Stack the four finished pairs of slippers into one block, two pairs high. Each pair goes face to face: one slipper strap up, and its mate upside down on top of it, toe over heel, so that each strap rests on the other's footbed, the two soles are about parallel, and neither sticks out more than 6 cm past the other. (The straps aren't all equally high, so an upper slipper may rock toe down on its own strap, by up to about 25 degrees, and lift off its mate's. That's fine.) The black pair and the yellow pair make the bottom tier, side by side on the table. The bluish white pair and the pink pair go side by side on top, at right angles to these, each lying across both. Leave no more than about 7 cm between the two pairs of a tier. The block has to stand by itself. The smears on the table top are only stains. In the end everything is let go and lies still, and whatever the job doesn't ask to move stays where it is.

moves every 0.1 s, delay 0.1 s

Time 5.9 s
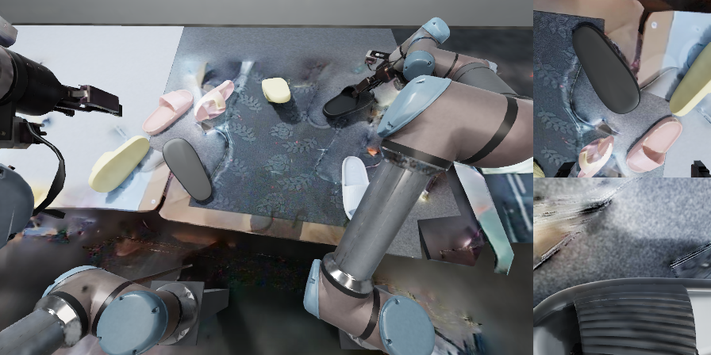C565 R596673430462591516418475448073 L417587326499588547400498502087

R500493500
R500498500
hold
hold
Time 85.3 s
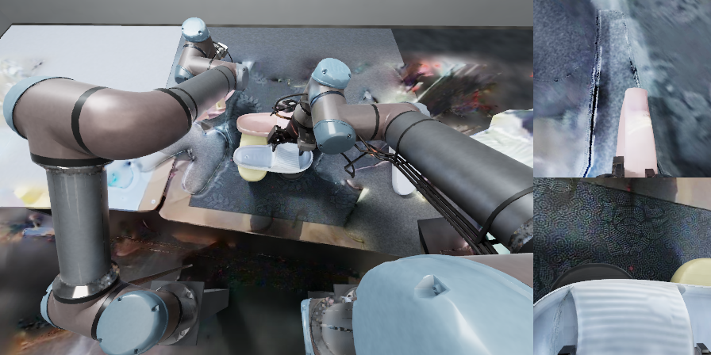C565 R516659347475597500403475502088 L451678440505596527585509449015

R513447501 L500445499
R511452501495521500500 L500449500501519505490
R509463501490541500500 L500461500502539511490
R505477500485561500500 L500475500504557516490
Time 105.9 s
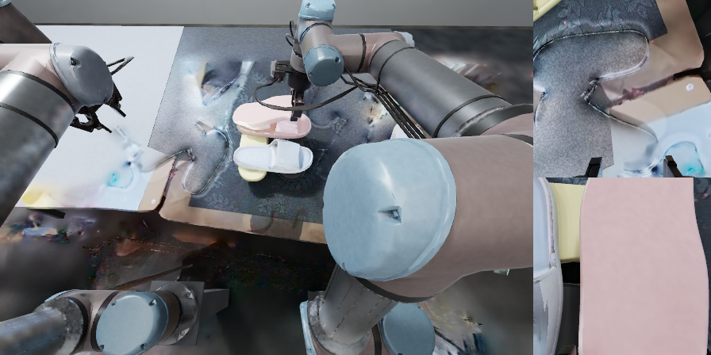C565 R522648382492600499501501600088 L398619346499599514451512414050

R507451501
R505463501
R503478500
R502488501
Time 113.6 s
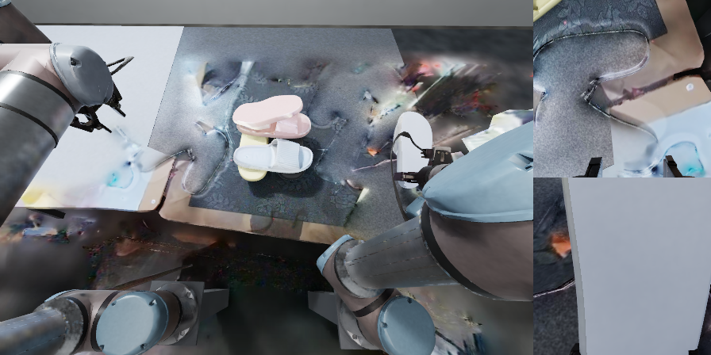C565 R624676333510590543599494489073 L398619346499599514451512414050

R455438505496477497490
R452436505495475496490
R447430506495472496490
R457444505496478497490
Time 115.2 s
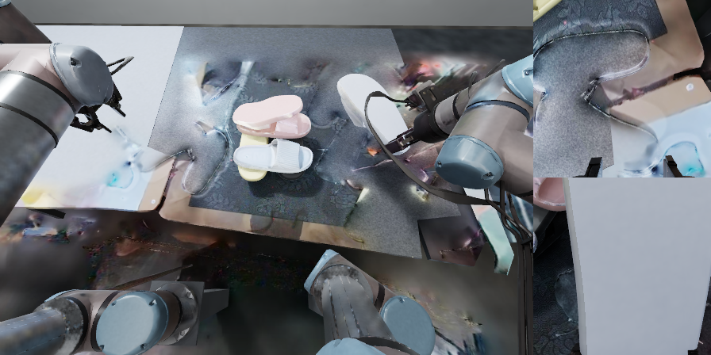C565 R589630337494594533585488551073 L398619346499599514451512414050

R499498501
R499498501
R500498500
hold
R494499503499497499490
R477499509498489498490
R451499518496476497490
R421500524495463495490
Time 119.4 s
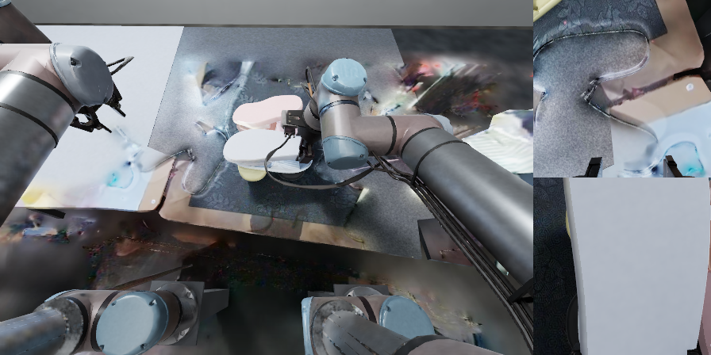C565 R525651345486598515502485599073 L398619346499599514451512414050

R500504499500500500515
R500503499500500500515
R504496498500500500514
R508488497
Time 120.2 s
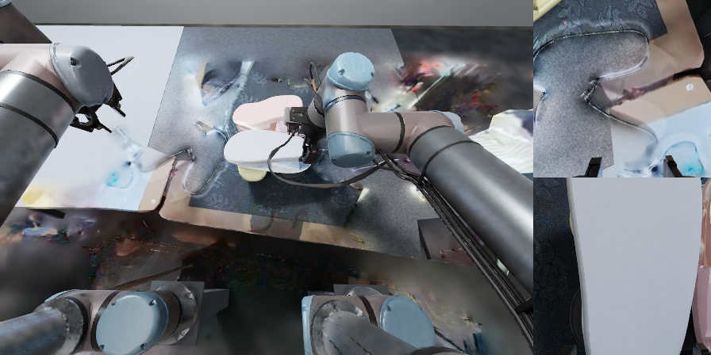C565 R527645344485598515502485599088 L398619346499599514451512414050

R528414479
R523433483
R524432481
R526430480
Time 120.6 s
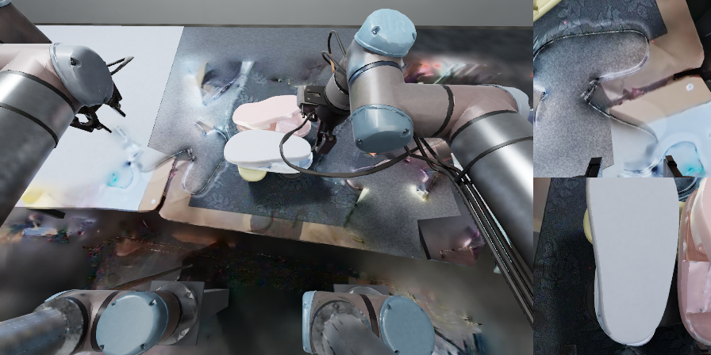C565 R533626340485598515502485599088 L398619346499599514451512414050

R529423478
R531416477
R524434482
R525432481
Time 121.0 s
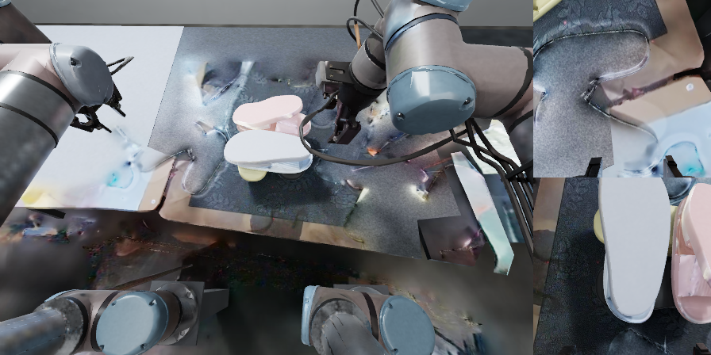C565 R539609335485598515502485599088 L398619346499599514451512414050

R517452486
R512466490
R507480494
R504490497
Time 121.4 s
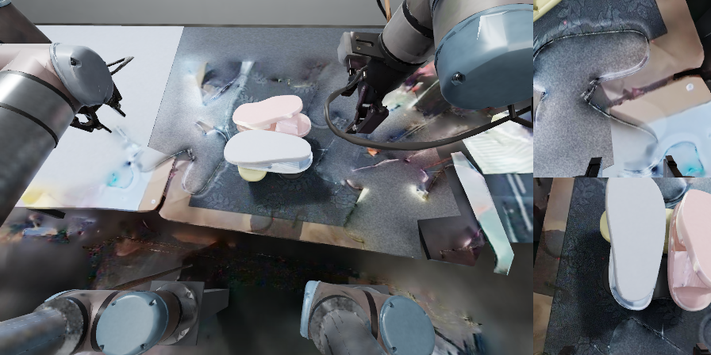C565 R544596332485598515502485599088 L398619346499599514451512414050

R502495498
R501497499
hold
hold
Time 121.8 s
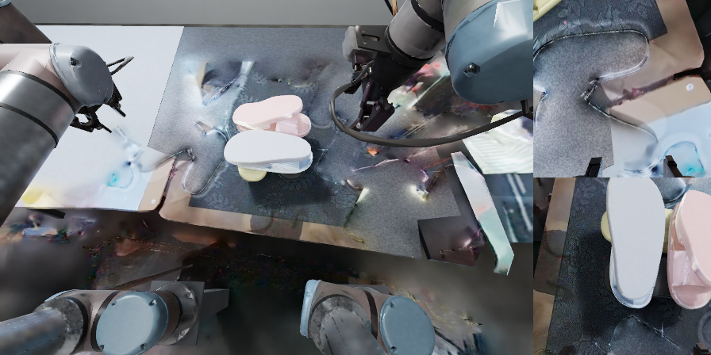C565 R545594331485598515502485599088 L398619346499599514451512414050

hold
hold
hold
hold
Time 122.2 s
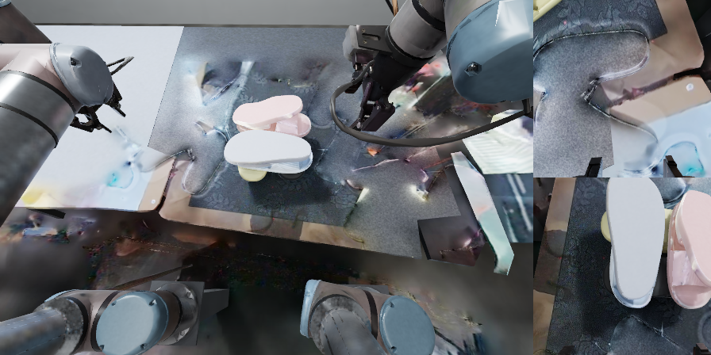C565 R545594331485598515502485599088 L398619346499599514451512414050

hold
hold
hold
hold
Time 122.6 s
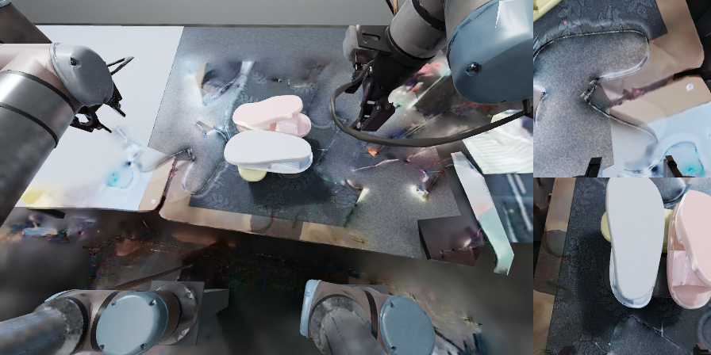C565 R545594331485598515502485599088 L398619346499599514451512414050

hold
hold
hold
hold
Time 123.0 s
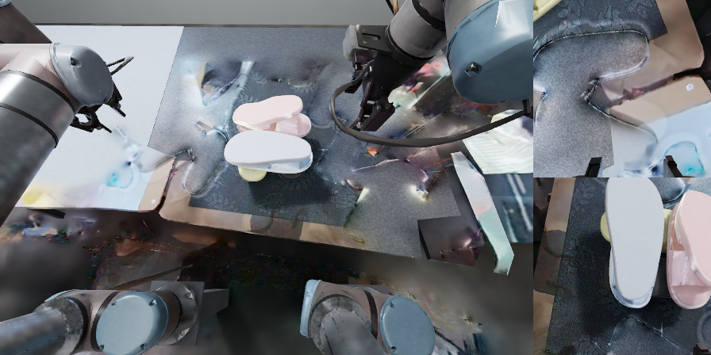C565 R545594331485598515502485599088 L398619346499599514451512414050

done
